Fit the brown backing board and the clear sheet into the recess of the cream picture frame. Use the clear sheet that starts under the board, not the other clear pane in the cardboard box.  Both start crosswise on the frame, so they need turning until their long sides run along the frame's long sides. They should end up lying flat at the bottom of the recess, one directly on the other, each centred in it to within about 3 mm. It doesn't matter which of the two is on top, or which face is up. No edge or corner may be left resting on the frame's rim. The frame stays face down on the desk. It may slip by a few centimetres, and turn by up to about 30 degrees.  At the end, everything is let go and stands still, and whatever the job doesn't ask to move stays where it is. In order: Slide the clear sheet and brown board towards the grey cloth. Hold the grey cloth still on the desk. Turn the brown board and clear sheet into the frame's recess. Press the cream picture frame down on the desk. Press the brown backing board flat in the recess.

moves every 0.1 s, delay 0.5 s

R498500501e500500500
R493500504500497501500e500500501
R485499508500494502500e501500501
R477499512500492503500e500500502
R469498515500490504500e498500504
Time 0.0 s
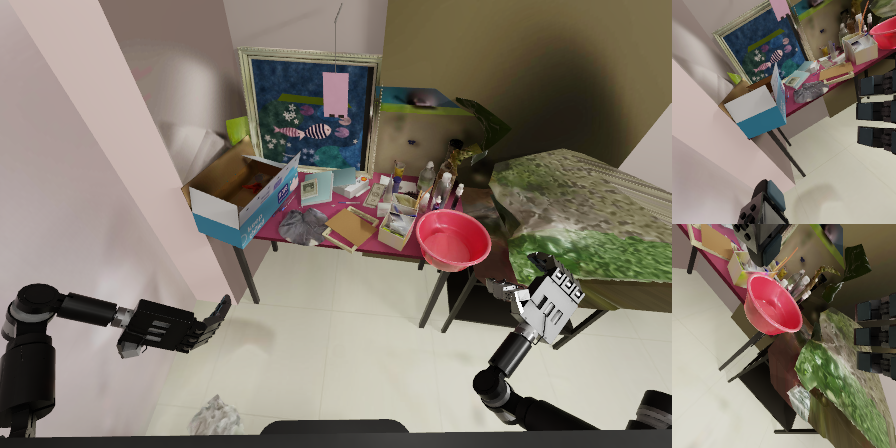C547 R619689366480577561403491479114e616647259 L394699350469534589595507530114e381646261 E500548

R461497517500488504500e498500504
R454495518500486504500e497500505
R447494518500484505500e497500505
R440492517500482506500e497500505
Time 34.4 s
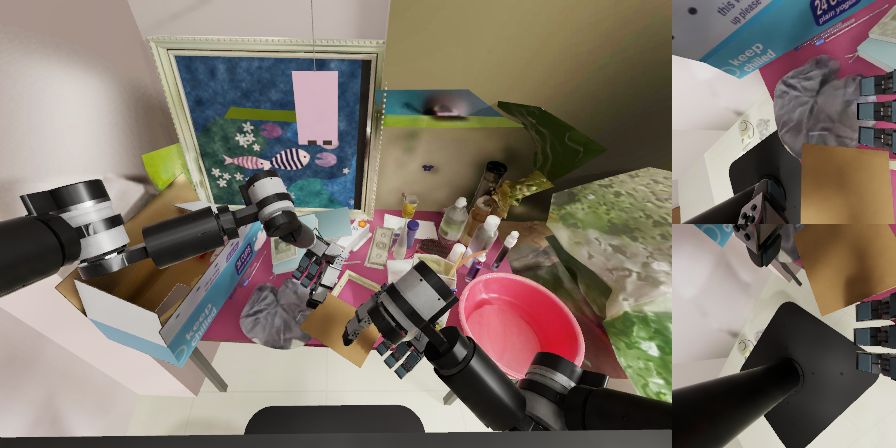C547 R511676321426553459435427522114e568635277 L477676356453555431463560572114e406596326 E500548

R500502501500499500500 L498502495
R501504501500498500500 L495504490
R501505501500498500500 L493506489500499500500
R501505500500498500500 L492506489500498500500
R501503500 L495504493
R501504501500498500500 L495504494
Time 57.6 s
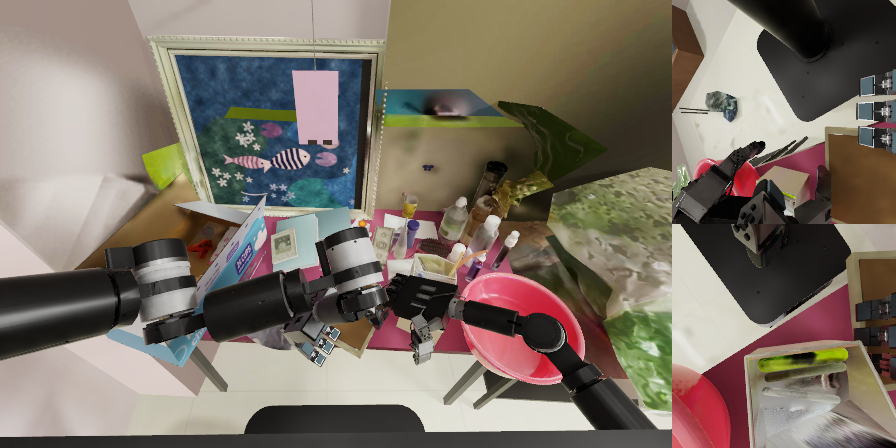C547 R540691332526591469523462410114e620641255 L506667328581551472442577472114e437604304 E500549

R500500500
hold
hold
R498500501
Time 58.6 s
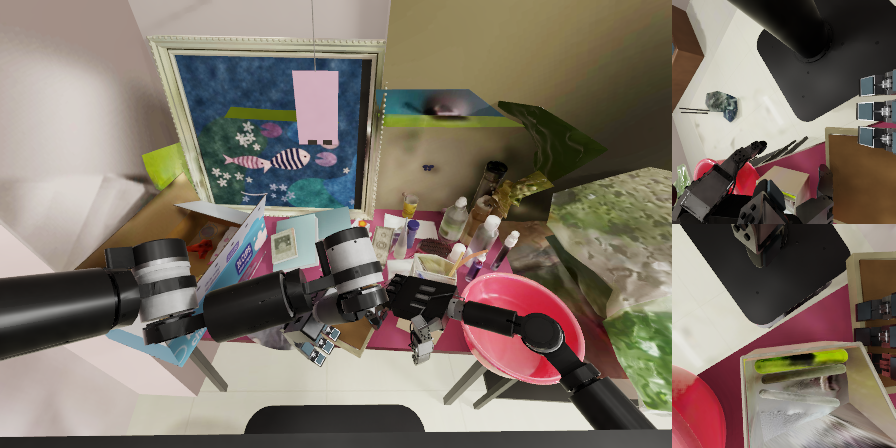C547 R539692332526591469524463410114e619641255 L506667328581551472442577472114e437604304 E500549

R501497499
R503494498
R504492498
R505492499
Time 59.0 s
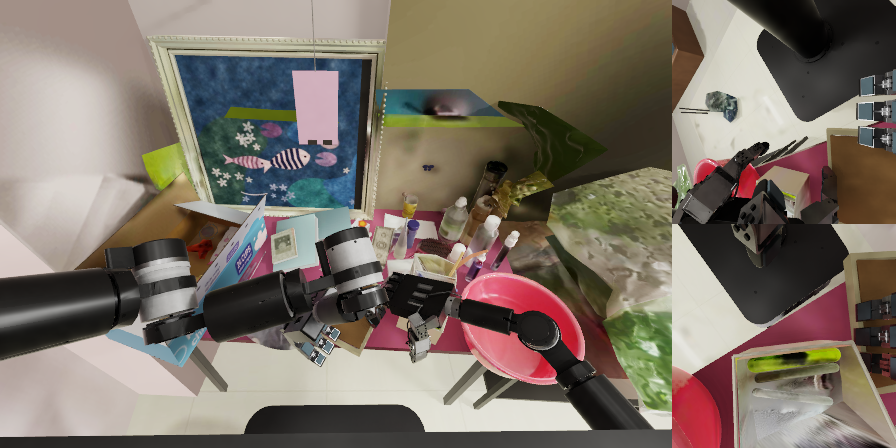C547 R538691333526592469524463410114e618641256 L506667328581551472442577472114e437604304 E500549

R503495499
R502496499
R501494499
R501494500
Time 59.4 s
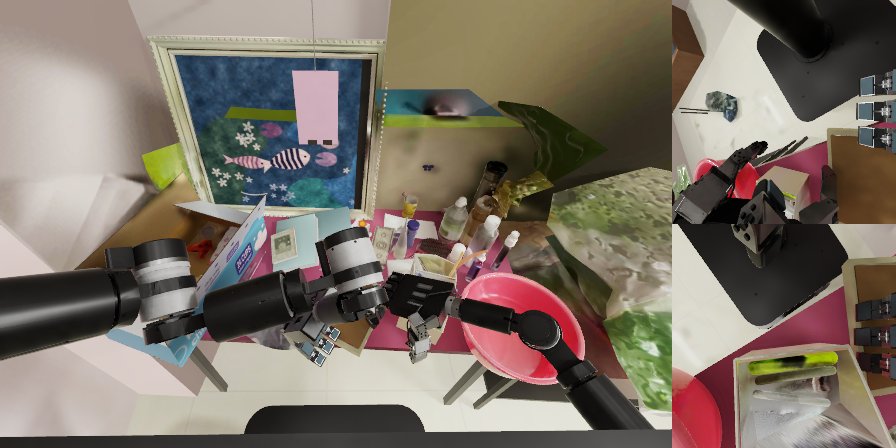C547 R538690332525592469524463410114e618641256 L506667328581551472442577472114e437604304 E500549

R501495500
R501495500
R501495500
R501496500
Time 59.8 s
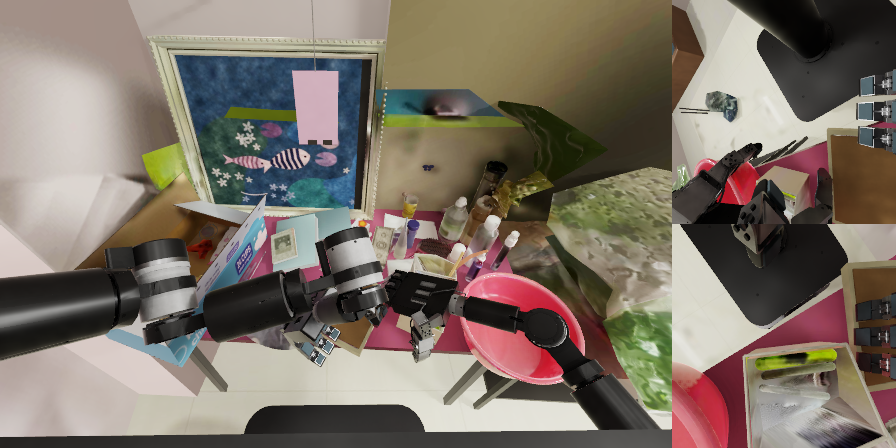C547 R539686332525591469524463410114e620641256 L506667328581551472442577472114e437604304 E500549

R501496500
R501497500
R500497500
R500497500
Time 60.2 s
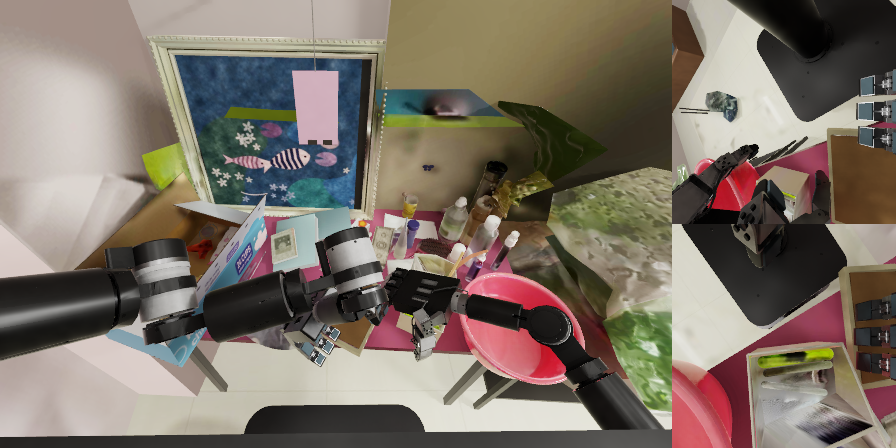C547 R539684332525591469524463410114e620641256 L506667328581551472442577472114e437604304 E500549

R501498500
R501498500
R500498500
R500498500
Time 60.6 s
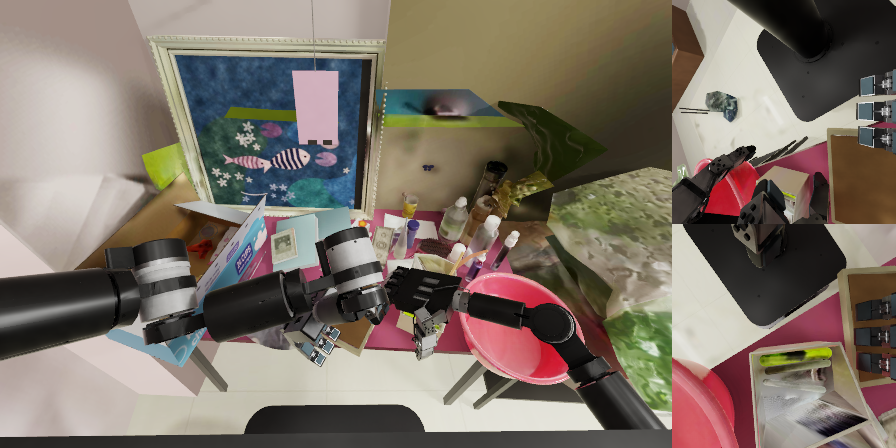C547 R539683331526591469524463411114e620641256 L506667328581551472442577472114e437604304 E500549

R501498500
R501498500
R500498500
R500498500
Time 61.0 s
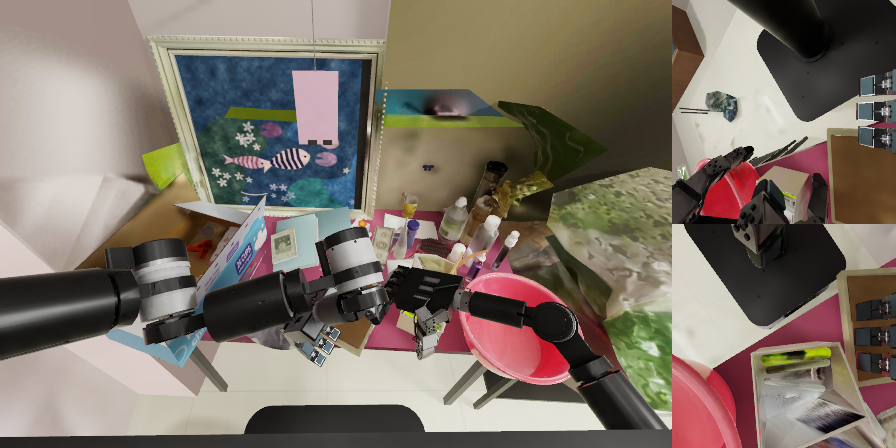C547 R539682331526591469524462411114e620641256 L506667328581551472442577472114e437604304 E500549

R501498500
R500498500
R500499500
hold
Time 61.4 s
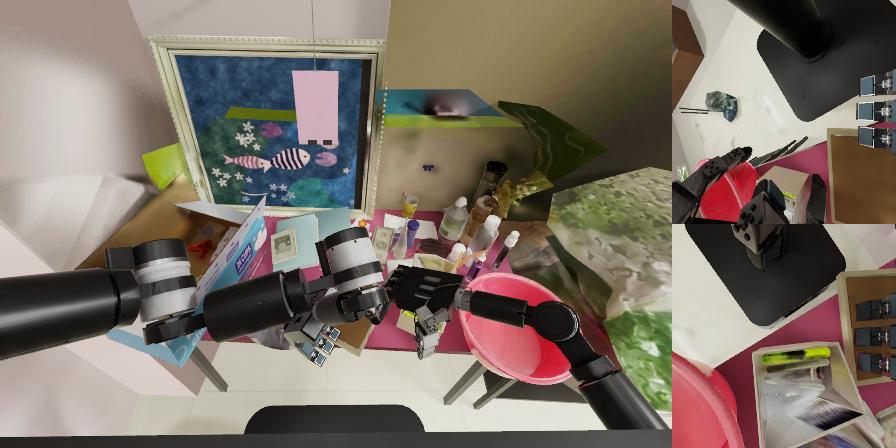C547 R540681331526591469524462411114e620641256 L506667328581551472442577472114e437604304 E500549

hold
hold
hold
R499505502
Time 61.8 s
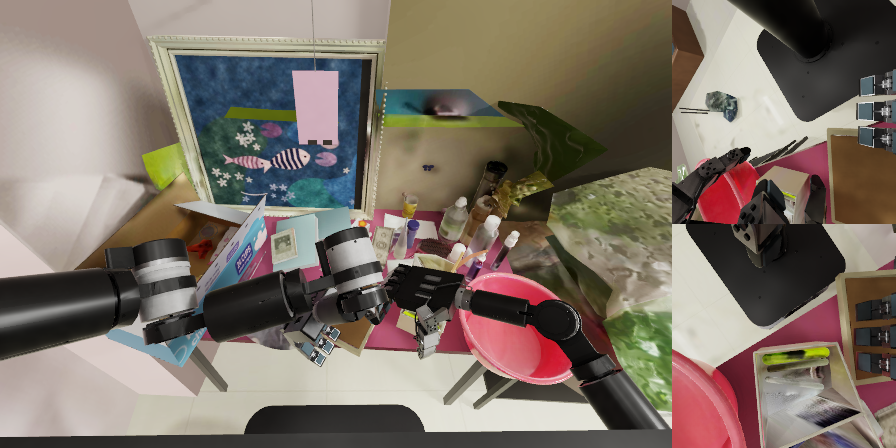C547 R540680331526591469524462411114e620641257 L506667328581551472442577472114e437604304 E500549

R498511504500499500500
R498513504
R498512504
R497512505500499500500
R497512504
R498511503
R498511501
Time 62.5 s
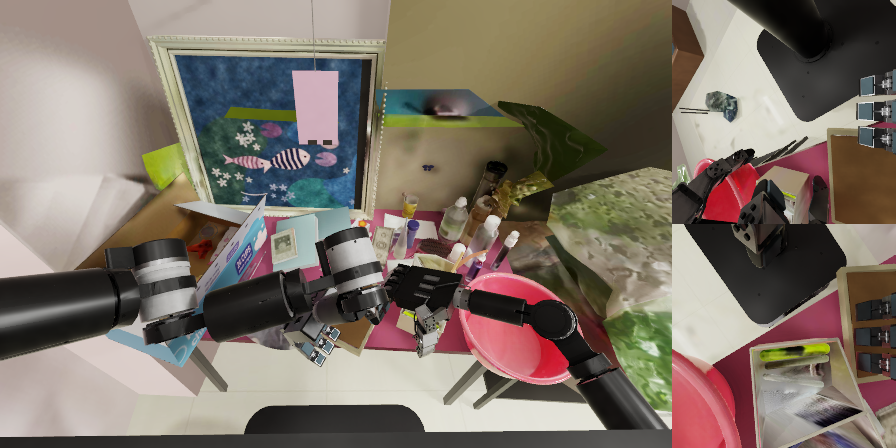C547 R540683333526591469525463410114e620641257 L506667328581551472442577472114e437604304 E500549

R497508501
R495504502
R496502502
R497501502
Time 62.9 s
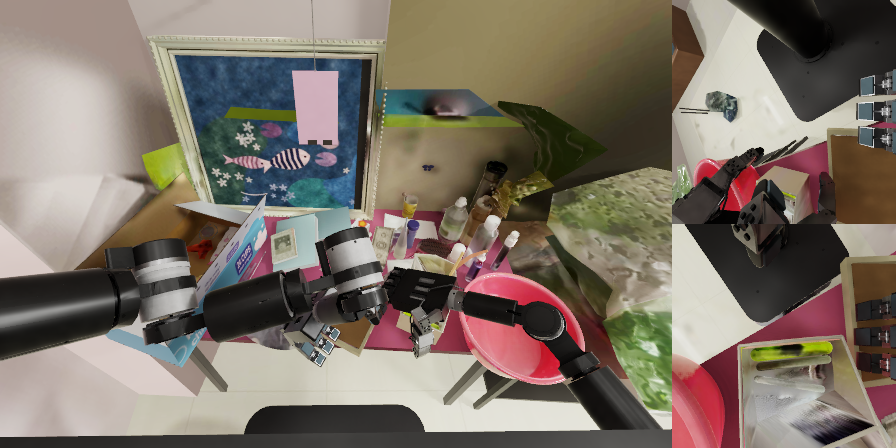C547 R539688335527591469526463411114e619641259 L506667328581551472442577472114e437604304 E500549

R497501502
R497502502
R497502502
R497501501
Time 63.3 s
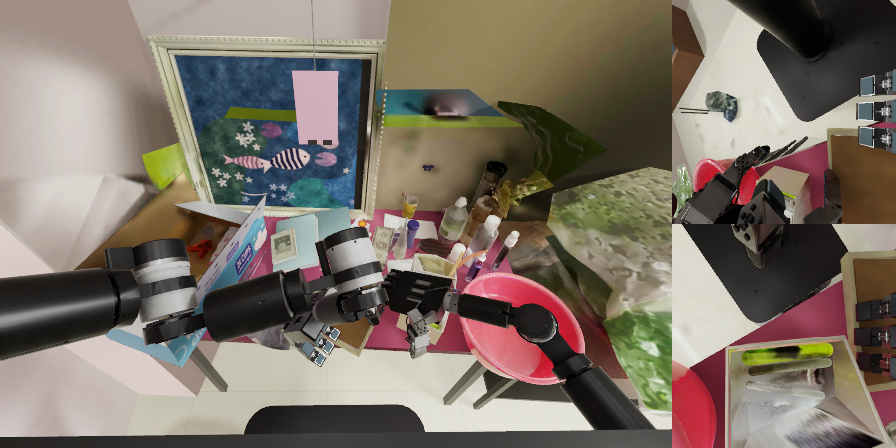C547 R537691335527591469526463411114e617641259 L506667328581551472442577472114e437604304 E500549

R498498500
R500496500
R502493500
R503491499
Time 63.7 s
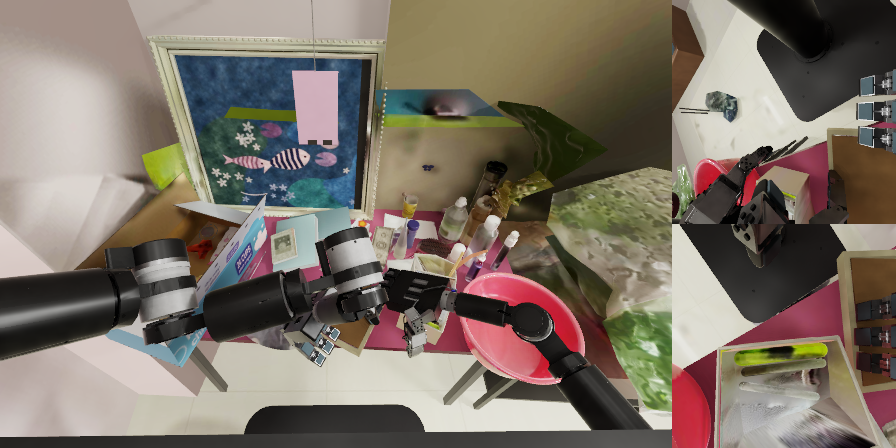C547 R536691336526591469526463411114e616642260 L506667328581551472442577472114e437604304 E500549

R503491498
R503493499
R503494499
R502494499
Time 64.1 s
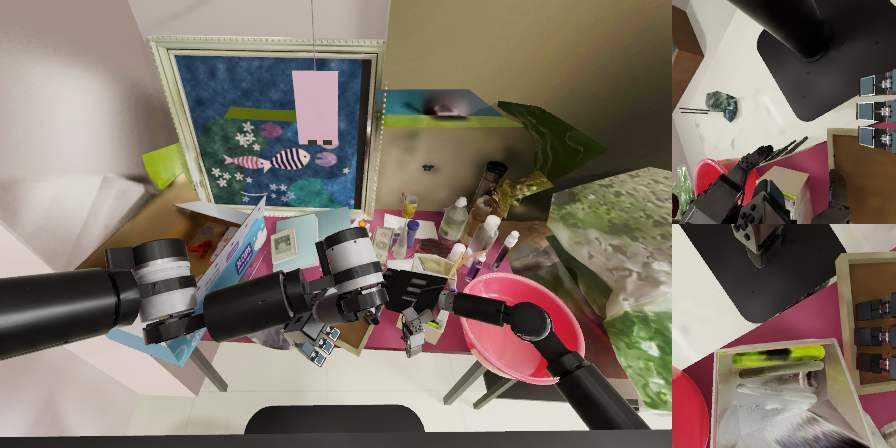C547 R535690336526591469526462411114e616642260 L506667328581551472442577472114e437604304 E500549

R502494500
R501495500
R501495500
R501495500
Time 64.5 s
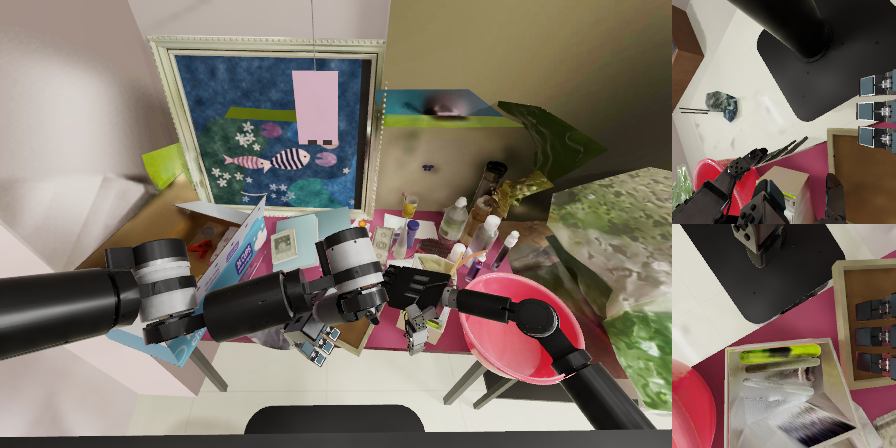C547 R536686335526592469526463411114e617641260 L506667328581551472442577472114e437604304 E500549

R502496499
R502497499
R501497500
R501497500
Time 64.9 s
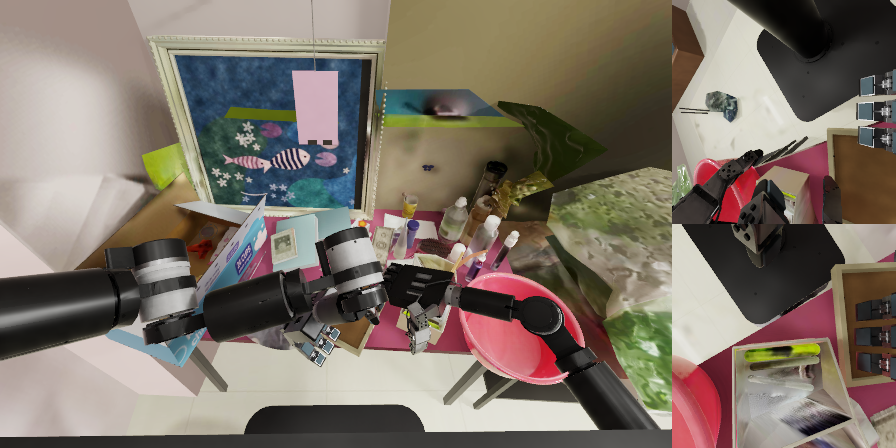C547 R537683335526591469526463411114e617641260 L506667328581551472442577472114e437604304 E500549

R501498500
R501498500
R500498500
R500498500
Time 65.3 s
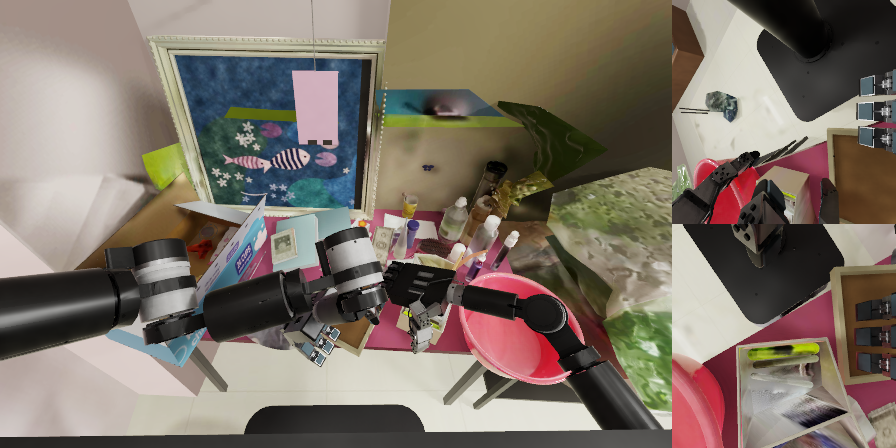C547 R537682335526591469526463411114e618641260 L506667328581551472442577472114e437604304 E500549

R500498500
R501498499
R501498499
R501498500
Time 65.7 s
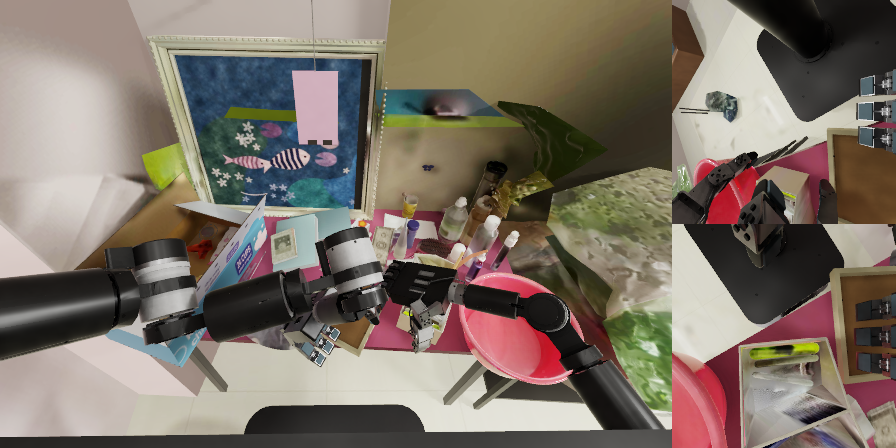C547 R537681335526591469526463411114e618641261 L506667328581551472442577472114e437604304 E500549

R501498500
R501498500
hold
R500499500
